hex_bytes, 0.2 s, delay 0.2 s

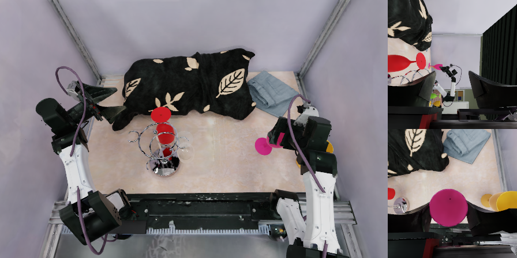R 302 734 389, -8 59 80, 97 24 -8, 81. L -274 571 448, 71 0 70, 0 -100 -1, 88. Camera 959, -3 87 50, 100 3 0

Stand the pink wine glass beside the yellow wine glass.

7098398A07CD7D37EC4DF7FC800802800800800001
